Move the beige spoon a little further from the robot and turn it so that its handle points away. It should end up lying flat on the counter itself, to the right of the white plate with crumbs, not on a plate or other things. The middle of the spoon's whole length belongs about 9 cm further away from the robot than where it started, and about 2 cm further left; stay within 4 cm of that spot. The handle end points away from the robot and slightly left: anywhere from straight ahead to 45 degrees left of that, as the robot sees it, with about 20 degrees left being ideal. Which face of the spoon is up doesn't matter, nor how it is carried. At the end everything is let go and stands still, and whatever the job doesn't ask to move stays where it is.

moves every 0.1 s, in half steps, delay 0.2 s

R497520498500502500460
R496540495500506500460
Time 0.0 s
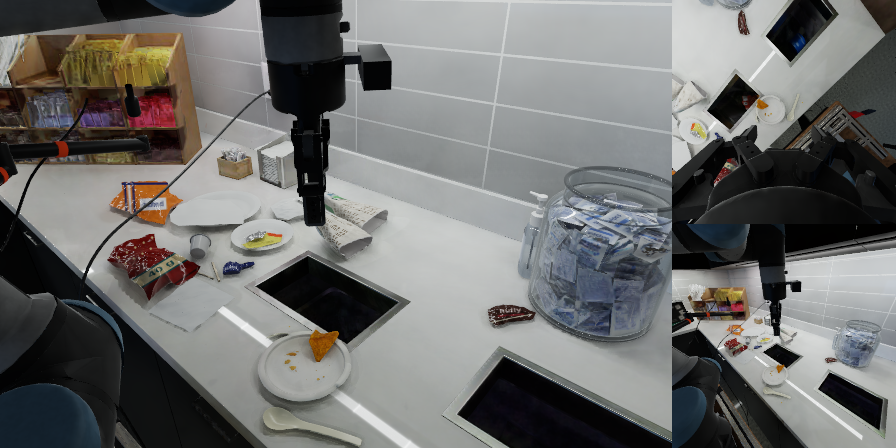C529 R494557367502600502502502400085

R491580489499510502460
R489604485499514502470
R484632481499516502484
R482638480499518502500
R480644479499518502500
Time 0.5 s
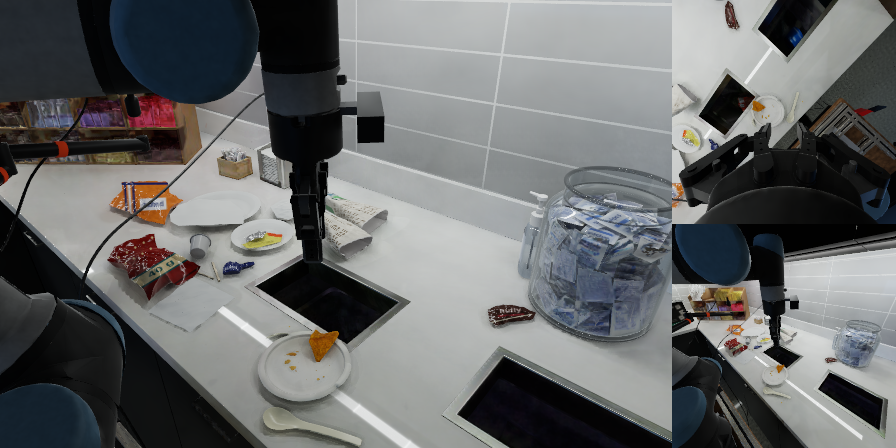C529 R493575365502600502494502400038

R480642479499520502500
R480644479499520502500
R480644479498520503500
R482638480498518503500
R481630482498516503500
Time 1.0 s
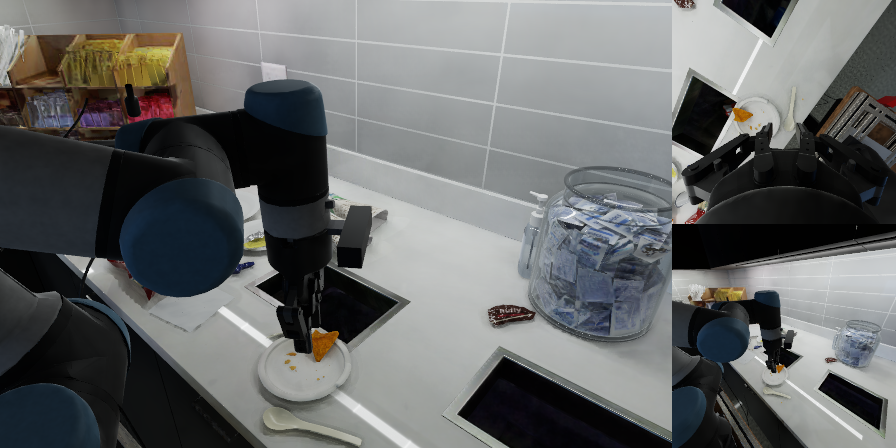C529 R489606360501600501479501402038

R486600485499512502500
R486576488499510502500
R493538493
R493520495
R497504498
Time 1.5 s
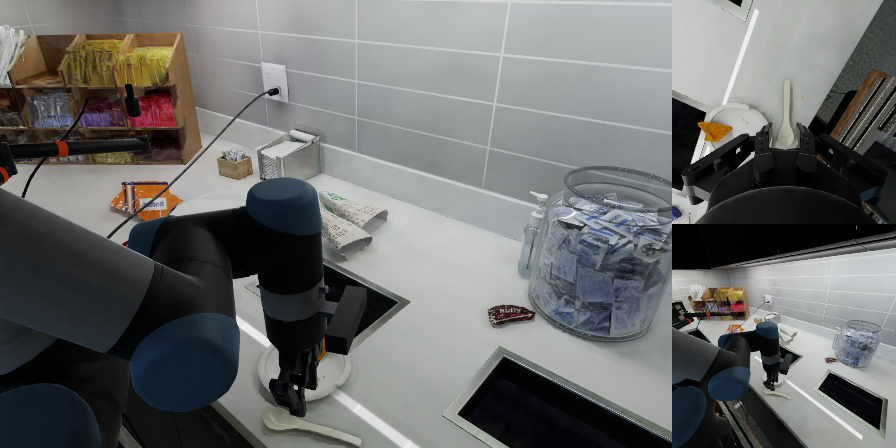C529 R487627358501600500470501405038

R496504499
R496504499
R496504499
R497502498
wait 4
R507508497
R515518496
R522524493
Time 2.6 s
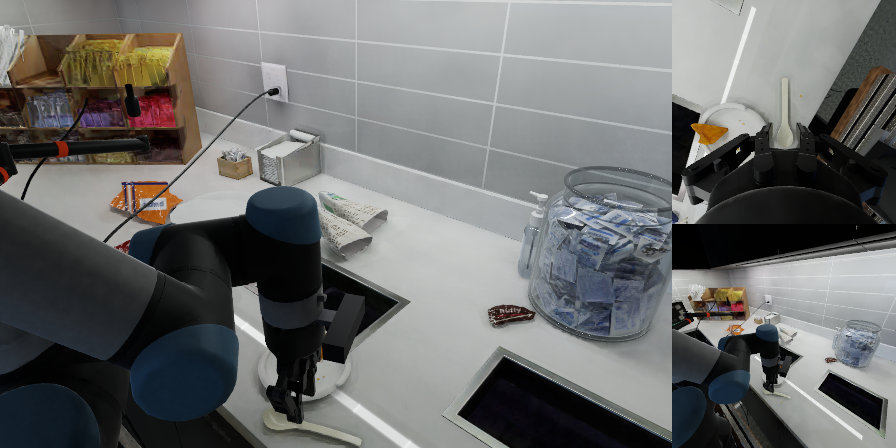C529 R486628357500600500470500405038

R523524491
R518518491
R517518492
R515518493
R513520495
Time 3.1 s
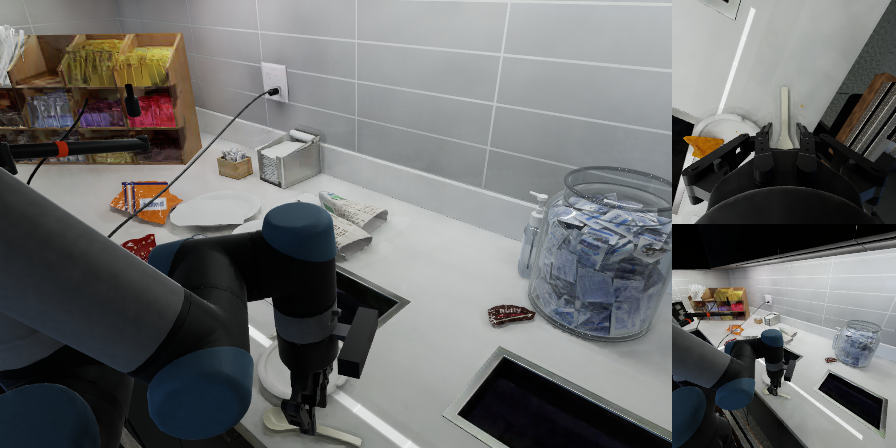C529 R491632356500600500470500405038

R508518496
R503516499
R500512500
R500508500
R500504500500498500462
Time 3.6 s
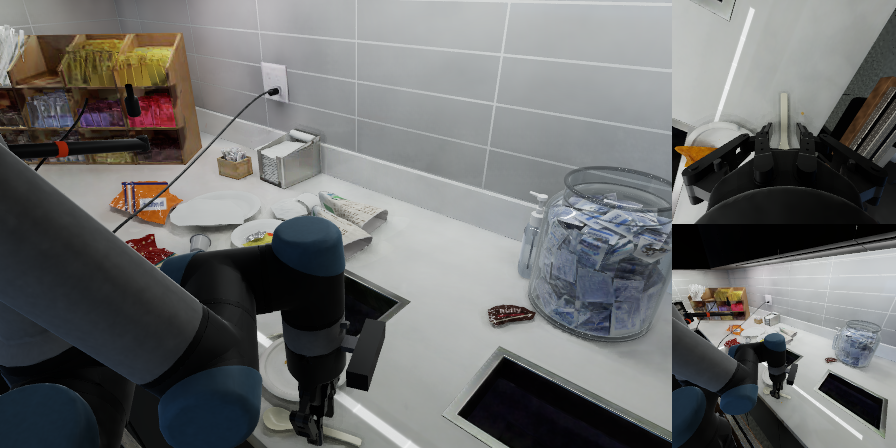C529 R492636355500600500470500405038

R500504500500498500462
R500502500500498500464
R500502500500500500479
R500498500500500500490
R500500500500500500489
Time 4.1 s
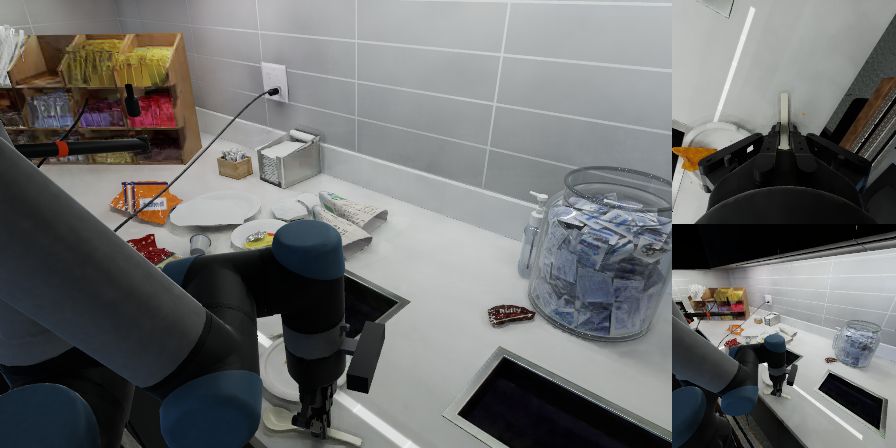C529 R492637355500600500471500404011

R500500500500500500489
R500500500
hold
hold
hold
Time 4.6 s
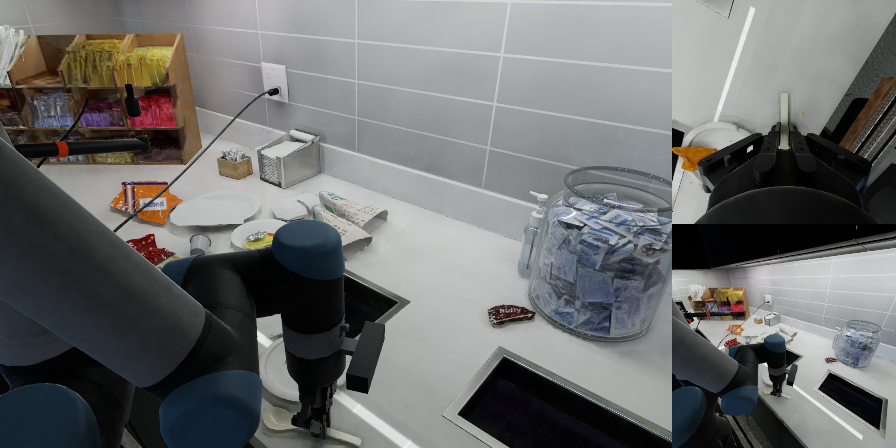C529 R492637355500600500471500404011

hold
R500486500
R500474500
R502460501
R502454501
R503468499
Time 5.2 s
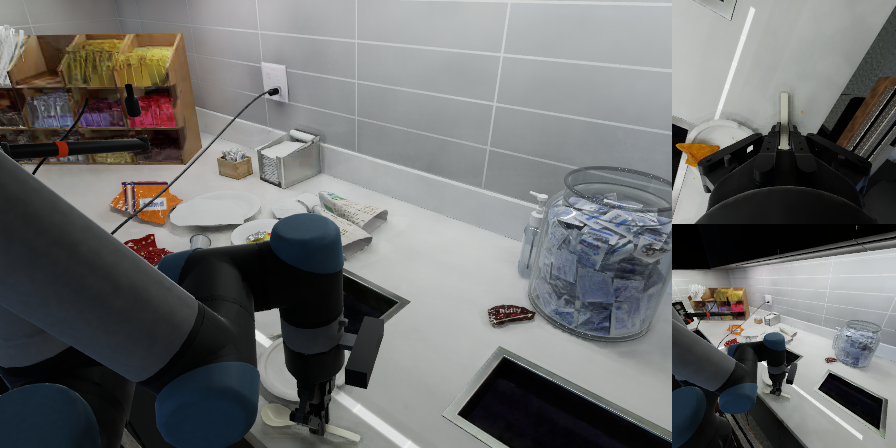C529 R492633355500600500471500404011

R503484499
hold
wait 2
R505498506500490500490
R509498511500482500490
R516500519500464500490
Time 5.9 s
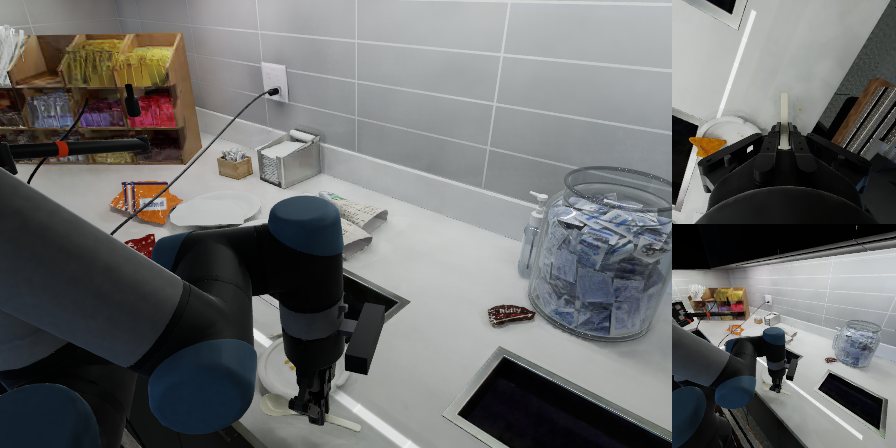C529 R492629355500600500472500404011

R522500525500454500490
R527500531500438500490
R531500536500432500490
R533500537500428500490
R533500537500428500490
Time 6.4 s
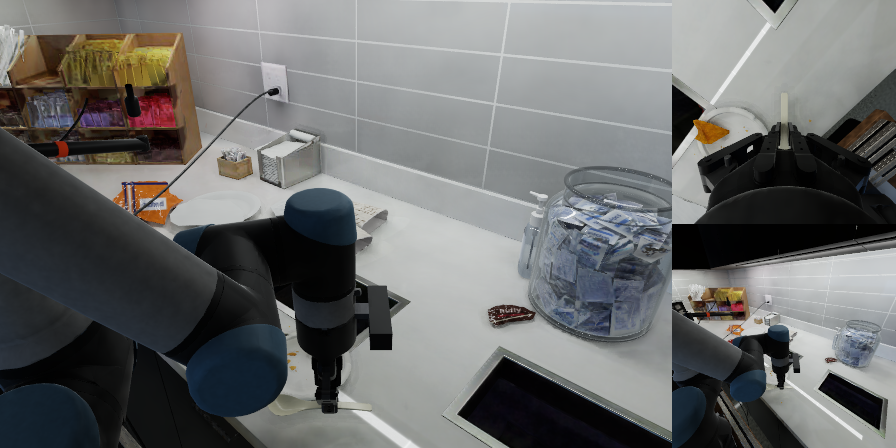C529 R497629361500600500510500400011

R533500537500428500490
R533502537500428500490
R533502537500428500490
R531500536500428500490
R531506533500434500490
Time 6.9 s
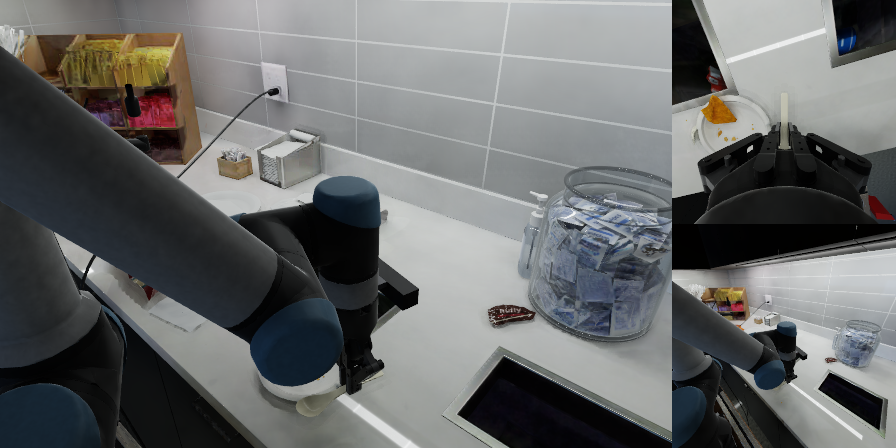C529 R504629369500600500561500421011

R527514531500440500490
R520526524500456500490
R515530517500466500490
R508528510500484500490
R504524505500492500490
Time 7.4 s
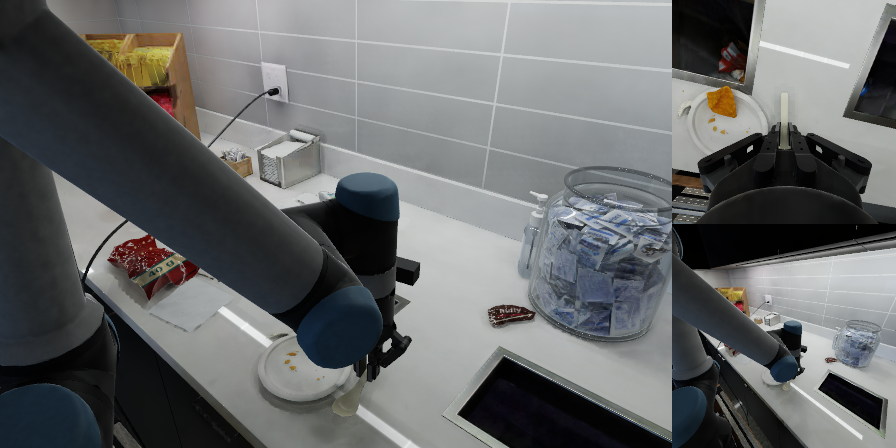C529 R510632375500600500588500453011

R499516502
R498514499
R498508499
R498506499
R497504501
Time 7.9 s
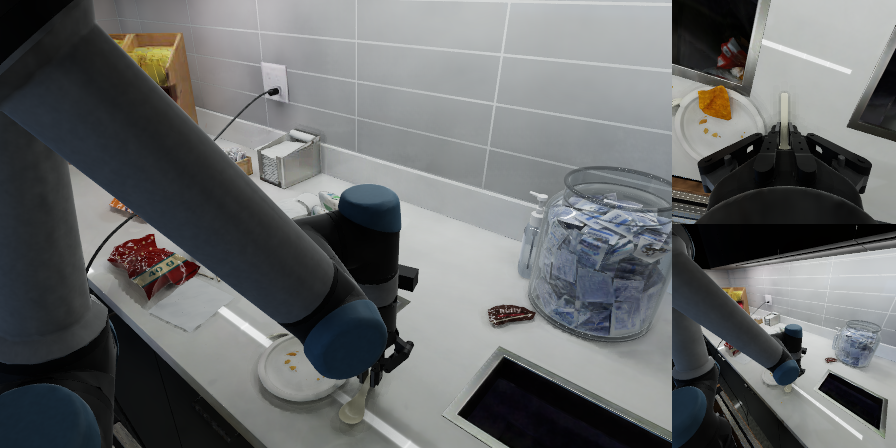C529 R511636375501600500590500456011

R497504501
hold
hold
hold
R500500500500500500514
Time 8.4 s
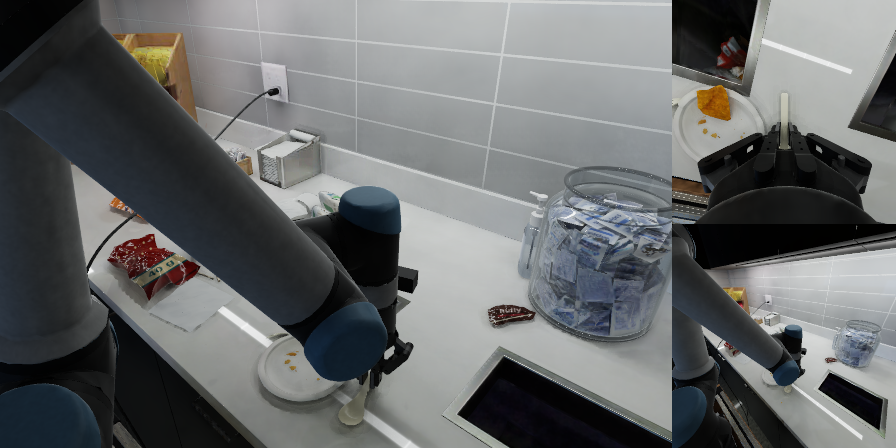C529 R510636375500600500590500456011

R500498500500500500509
R500498500500500500509
R500496500
R500478500
R500460500
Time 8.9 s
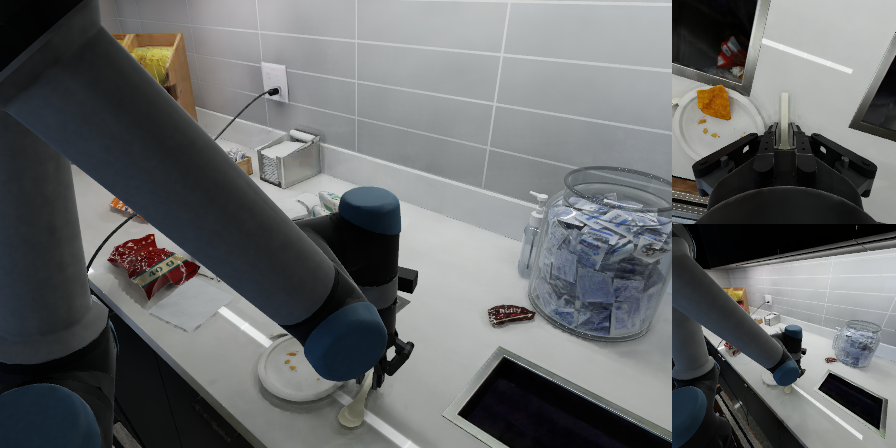C529 R510636375500600500590500456020

R502430501500500500507
R503412502500500500507
R504402501500500500540
R504404501501500498540
R502426501501500498540
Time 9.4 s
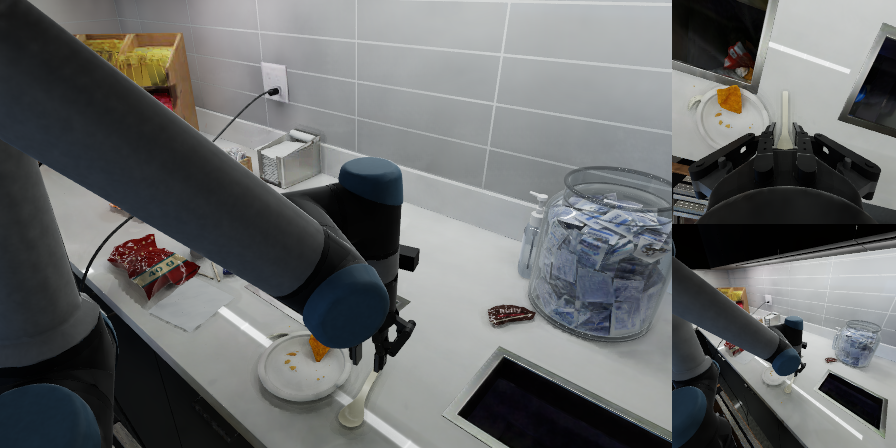C529 R510622375499600500590501456029

R503444502501500498540
R502472501500500500533
R504484501501500498522
R503494499501500498510
R503494499
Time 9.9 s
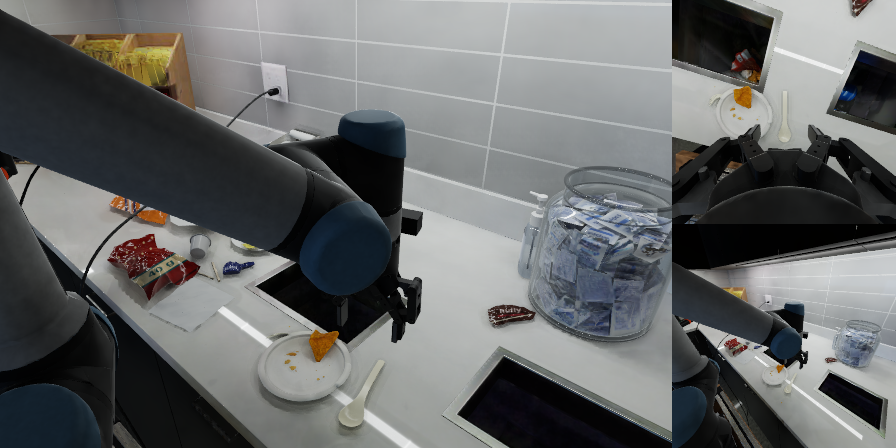C529 R510612375499600500590501456085

R502496501
hold
hold
hold
hold
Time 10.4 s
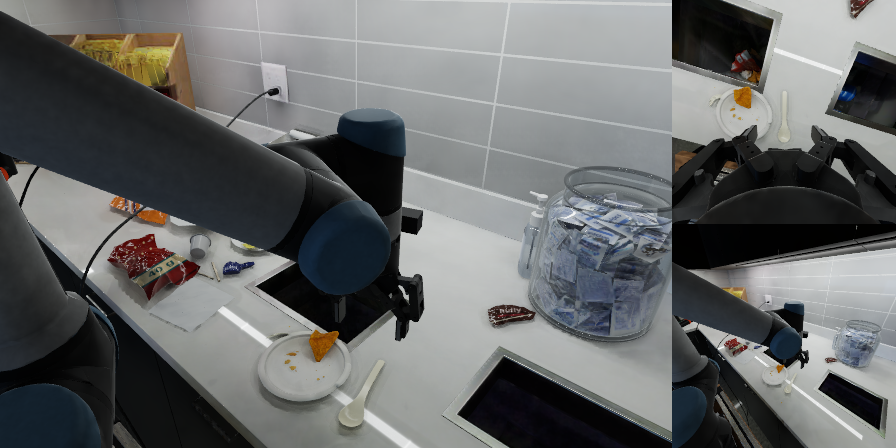C529 R510611375500600500590500456085

hold
hold
hold
hold
hold
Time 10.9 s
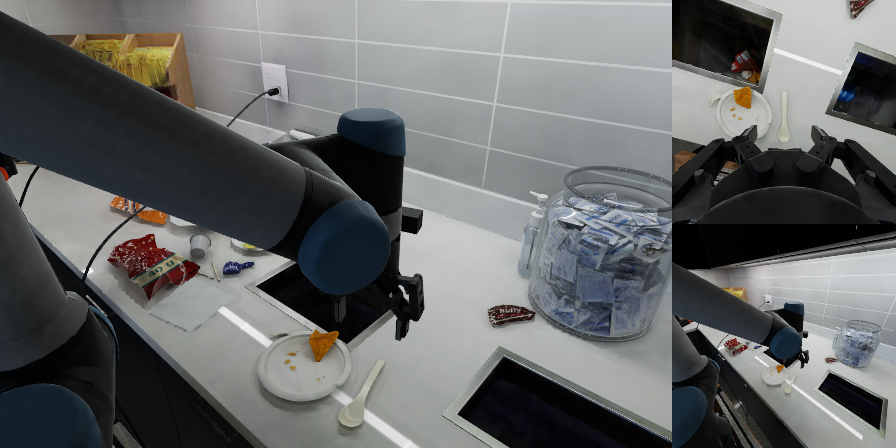C529 R510611375500600500590500456085

hold
hold
hold
hold
hold
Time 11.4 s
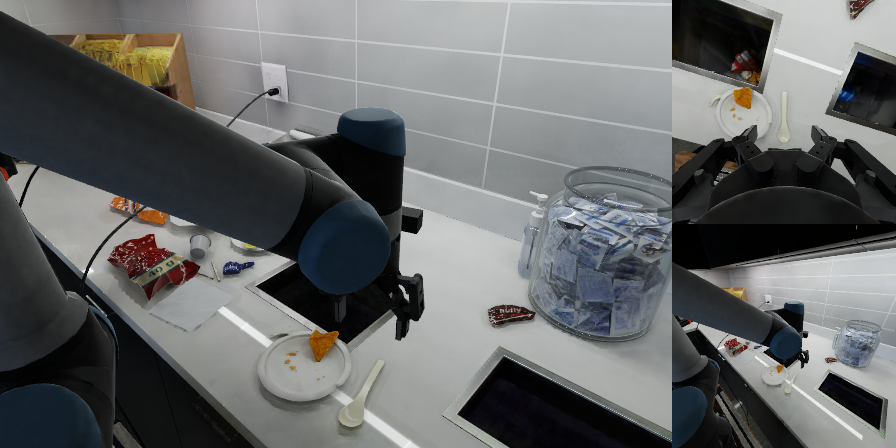C529 R510611375500600500590500456085

done
